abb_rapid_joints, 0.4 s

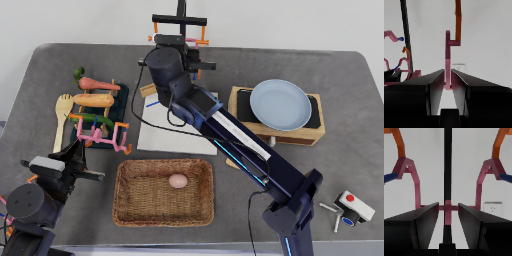R joints 46 119 124 -21 48 11, 489 24 370, 97 -4 -23, 4 100 -1, 25. L joints -11 27 24 -1 -2 0, 274 250 268, 98 -16 -10, 16 99 0, 6. Camera -3 5 860, 48 -3 -88, 2 -100 4
T_ROB_R: MoveAbsJ [46.5,119.1,123.8,-20.8,47.7,11.5], vmax, fine, tool0;
T_ROB_R: g_MoveTo 25.4;
T_ROB_L: MoveAbsJ [-11.2,27.2,24.1,-0.6,-1.7,-0.4], vmax, fine, tool0;
T_ROB_L: g_MoveTo 5.8;

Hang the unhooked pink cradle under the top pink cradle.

T_ROB_R: MoveAbsJ [52.0,108.1,111.7,-21.7,52.0,11.9], vmax, fine, tool0;
T_ROB_R: g_MoveTo 26.3;
T_ROB_L: MoveAbsJ [-10.9,47.0,27.0,16.7,30.3,6.0], vmax, fine, tool0;
T_ROB_L: g_MoveTo 0.0;
